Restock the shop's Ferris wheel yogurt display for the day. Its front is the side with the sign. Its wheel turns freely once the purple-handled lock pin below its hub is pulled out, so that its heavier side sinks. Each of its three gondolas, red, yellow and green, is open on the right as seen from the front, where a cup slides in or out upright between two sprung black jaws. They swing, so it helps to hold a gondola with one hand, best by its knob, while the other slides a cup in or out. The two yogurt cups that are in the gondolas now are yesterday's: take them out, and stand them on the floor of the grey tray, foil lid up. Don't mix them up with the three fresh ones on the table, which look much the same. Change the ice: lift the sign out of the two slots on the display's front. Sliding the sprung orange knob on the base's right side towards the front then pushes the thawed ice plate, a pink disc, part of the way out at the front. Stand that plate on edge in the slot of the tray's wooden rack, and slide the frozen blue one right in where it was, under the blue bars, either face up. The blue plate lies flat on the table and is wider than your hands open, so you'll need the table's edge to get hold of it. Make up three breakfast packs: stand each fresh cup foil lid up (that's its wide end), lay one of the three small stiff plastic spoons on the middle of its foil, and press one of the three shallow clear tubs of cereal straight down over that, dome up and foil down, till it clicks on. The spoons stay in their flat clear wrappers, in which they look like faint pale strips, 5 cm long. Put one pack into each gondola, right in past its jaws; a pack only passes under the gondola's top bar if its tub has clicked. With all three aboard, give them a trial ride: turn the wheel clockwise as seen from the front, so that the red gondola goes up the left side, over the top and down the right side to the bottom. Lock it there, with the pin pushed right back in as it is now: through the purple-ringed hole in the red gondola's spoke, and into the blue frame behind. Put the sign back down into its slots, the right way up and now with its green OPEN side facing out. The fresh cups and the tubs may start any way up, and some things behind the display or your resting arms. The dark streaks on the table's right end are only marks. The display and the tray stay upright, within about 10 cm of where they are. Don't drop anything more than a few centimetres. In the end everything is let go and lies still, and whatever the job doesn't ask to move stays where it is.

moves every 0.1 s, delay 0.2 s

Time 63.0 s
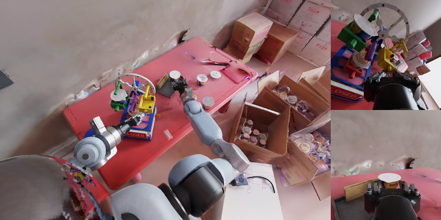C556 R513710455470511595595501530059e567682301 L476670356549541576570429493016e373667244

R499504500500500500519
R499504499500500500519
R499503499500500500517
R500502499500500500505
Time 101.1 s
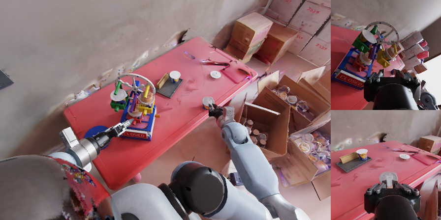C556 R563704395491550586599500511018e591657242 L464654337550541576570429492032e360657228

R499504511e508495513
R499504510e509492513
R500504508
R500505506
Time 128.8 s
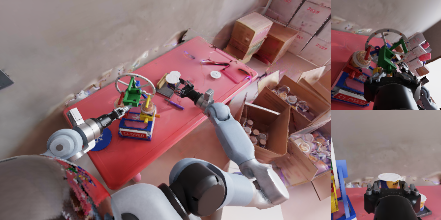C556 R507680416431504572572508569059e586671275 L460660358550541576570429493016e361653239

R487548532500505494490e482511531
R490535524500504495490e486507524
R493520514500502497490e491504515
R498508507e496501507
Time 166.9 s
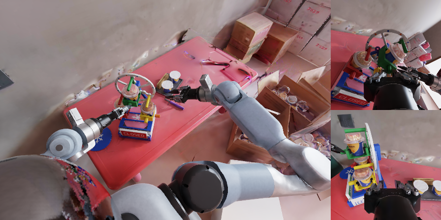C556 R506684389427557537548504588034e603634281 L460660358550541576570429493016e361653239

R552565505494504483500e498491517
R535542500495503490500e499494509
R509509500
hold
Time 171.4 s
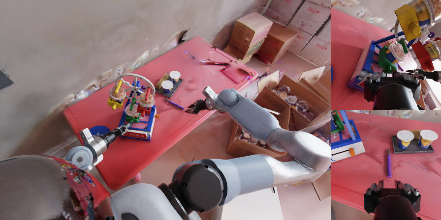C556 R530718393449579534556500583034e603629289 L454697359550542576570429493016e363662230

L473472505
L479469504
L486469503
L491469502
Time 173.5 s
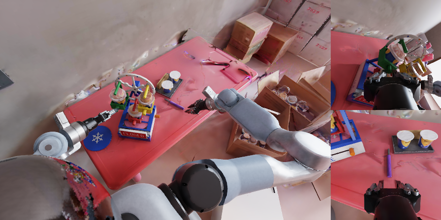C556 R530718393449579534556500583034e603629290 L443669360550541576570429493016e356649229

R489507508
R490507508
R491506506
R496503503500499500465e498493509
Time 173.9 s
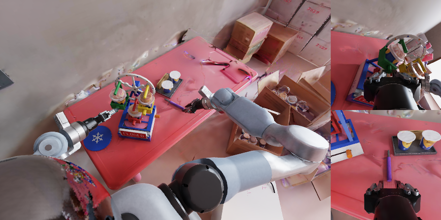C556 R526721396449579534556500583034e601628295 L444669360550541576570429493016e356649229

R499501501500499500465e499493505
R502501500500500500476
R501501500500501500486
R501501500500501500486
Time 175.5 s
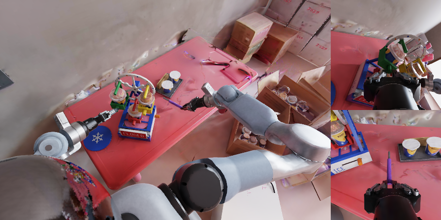C556 R522713393438574528551511585015e602626294 L444669360550541576570429493016e356649229

R498493488496498509490
R498493489496498508490
R499495494498499505490
R499496495498499505490
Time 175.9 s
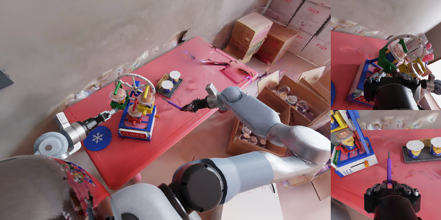C556 R521711388430568522547520586015e602627293 L444669360550541576570429493016e356649229

R497495492498499506490
R498495492498499506490
R498495492498499506490
R499495494498499505490
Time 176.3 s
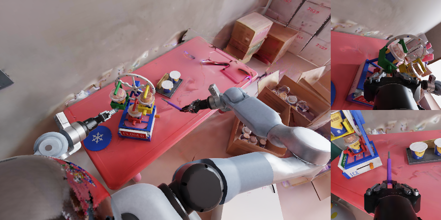C556 R520708386425563519543526587015e602627292 L444669360550541576570429493016e356649229

R499496494498499505490
R499497496498499504490
R499498496498499503490
R498497497499499503490
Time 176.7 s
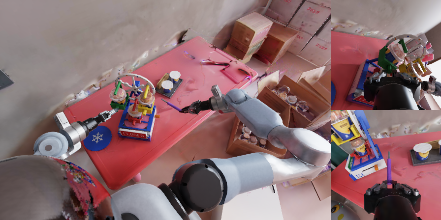C556 R519707383420558515539531587015e602628291 L444669360550541576570429493016e356649229

R498496496499499503490
R498497496499500503490
R498497496499500504490
R499497495498499504490
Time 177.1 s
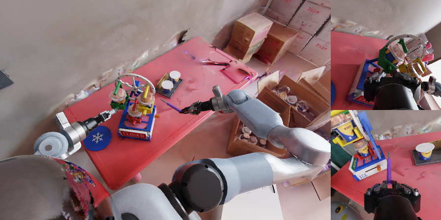C556 R519705381417555513537534587015e602628292 L444669360550541576570429493016e356649229

R500497496498499503490
R499497498499499503490
R498497497499499503490
R498498496499500503490
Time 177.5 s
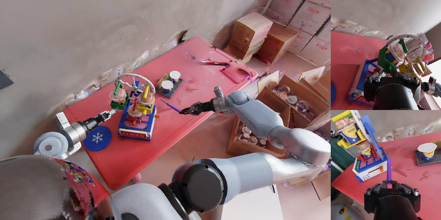C556 R519704379415551511534538586015e602629291 L444669360550541576570429493016e356649229

R498497496499500503490
R498497495499499503490
R499498498
hold
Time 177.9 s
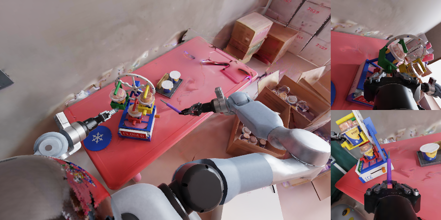C556 R518703378413548510531540586015e602629291 L444669360550541576570429493016e356649229

hold
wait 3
R498501494498501502490e501503496
R492507478493504507490e502509484
R483514456486508514490e503519467
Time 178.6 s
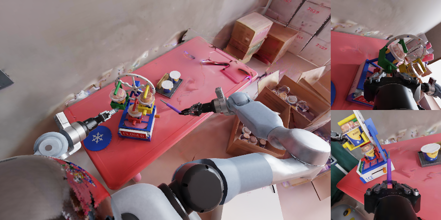C556 R518703377412547509531541586015e602630290 L444669360550541576570429493016e356649229

R471517438480510520490e501529453
R455510428476511527490e495537445
R439496426473512532490e488542440
R429481429472512536490e481544438
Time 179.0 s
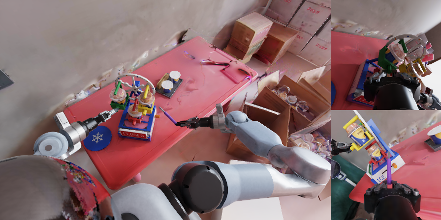C556 R510707359405528513528565570015e602638277 L444669360550541576570429493016e356649229

R425463438473510539490e474543442
R429452451476508538490e469540449
R441448465480506534490e469534458
R457453477485504527490e474525469
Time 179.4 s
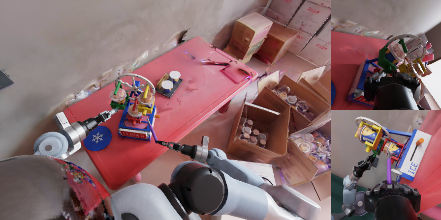C556 R484699333405486527496594535015e595655254 L444669360550541576570429493016e356649229

R475468487491502517490e483515481
R489485495497501507490e493506492
R497496499
hold
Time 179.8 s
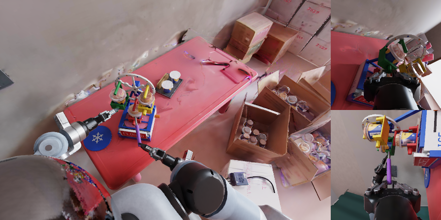C556 R469684325415462537467593519015e586664242 L444669360550541576570429493016e356649229

hold
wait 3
R495495508499503502490e498504501
R486483526495510507490e490514502
R477470544489517513490e480526503
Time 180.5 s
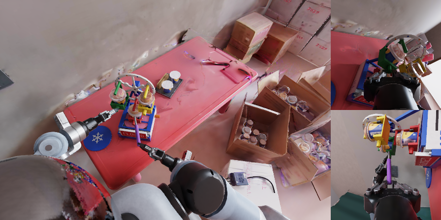C556 R469683326416462538467592519015e585666242 L444669360550541576570429493016e356649229

R474466549484519516490e474532505
R475472541482515515490e475529507
R482482524486508510490e482520506
R491490508495502505490e492508503
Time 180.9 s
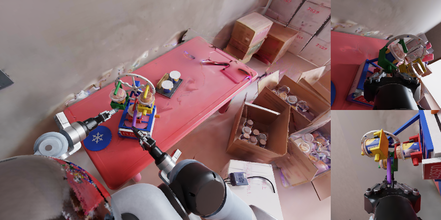C556 R461675343434460564456589510015e578674243 L444669360550541576570429493016e356649229

R498496501
hold
hold
hold
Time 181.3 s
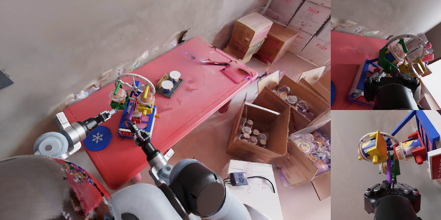C556 R457671347440461570450587505015e574679244 L444669360550541576570429493016e356649229

R500500502
R500501504500501500490
R501500506
R501501505
R501500505
R501501505
R501500505
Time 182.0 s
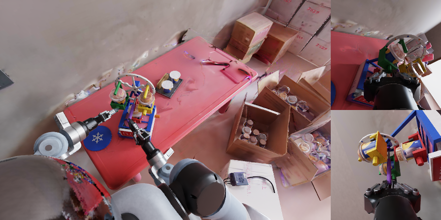C556 R458671349441461571450586506015e574679245 L444669360550541576570429493016e356649229

R501501506e503500509
R501500506e503501509
R500500505
R500500505
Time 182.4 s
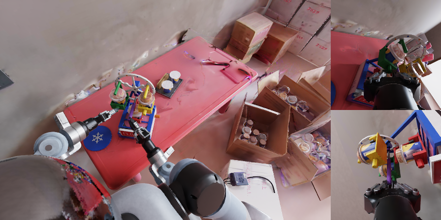C556 R458671351441461571450586506015e574680247 L444669360550541576570429493016e356649229

R501501506
R501501506
R501501506
R502501506
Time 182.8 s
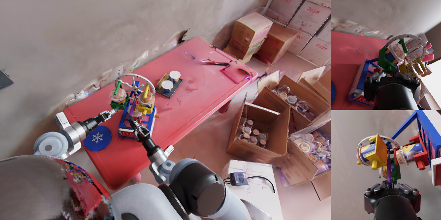C556 R458671353441461570450586506015e574680248 L444669360550541576570429493016e356649229

R502501507
R502501507
R501501506
R501502506501500499490
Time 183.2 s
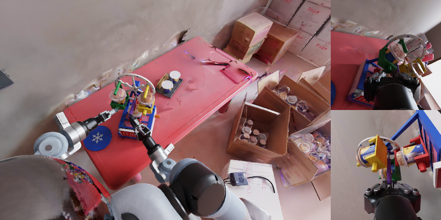C556 R458671354441461570450586506015e574681249 L444669360550541576570429493016e356649229

R502502507
R502501507
R501501506
R501501506500499500490
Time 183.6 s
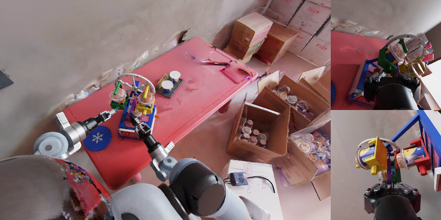C556 R458671356440461570450586506015e574681251 L443669360550541576570429493016e356649229

R502501506
R501501506501500499490
R501501506501502499490
R501500507
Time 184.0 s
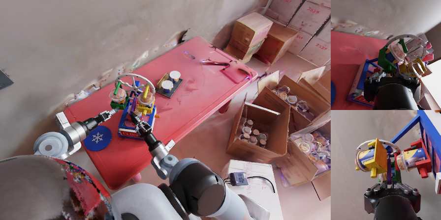C556 R459671358440460569450586506015e574681252 L443669360550541576570429493016e356649229

R502500507
R502500507
R502500507499500500490
R502500507
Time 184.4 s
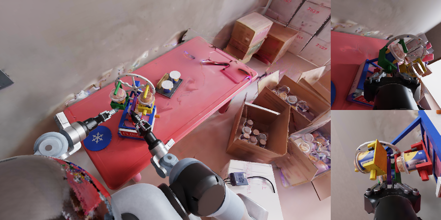C556 R459671360441460570450587507015e573682253 L443669360550541576570429493016e356649229

R502500506
R502501504
R501501502
R501501502
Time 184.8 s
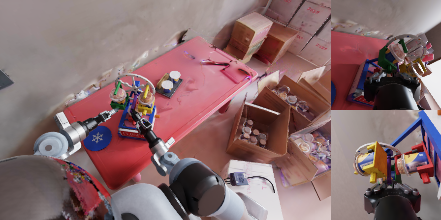C556 R459671362440461570450586506015e573683254 L443669360550541576570429493016e356649229

R501501502
R501501502
R501501502
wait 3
R501501500500500500514 L499500500500500500517
R501501500500500500510 L499500500500500500517
R500500500500500500508 L499499500500500500515
R499498499 L499499500500500500505
R500499495 L497496497
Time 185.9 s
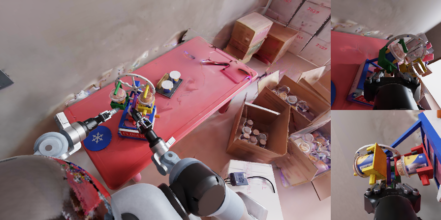C556 R460672363441461570450587506023e573683254 L444670360550542576570429493029e356649228

R500499492 L494493494
R499499490 L493491492
R499499490 L494491493
R499499490 L495492493
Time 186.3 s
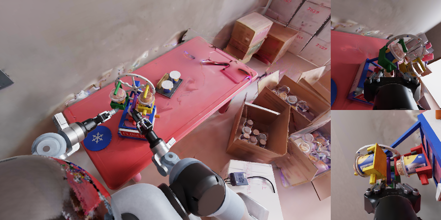C556 R460672362441461571451587506023e574682254 L443669358550542576570429493032e355649227

R499499491 L494493494
R499498492 L495493495
R499498493 L496493496
R499498493 L496494496
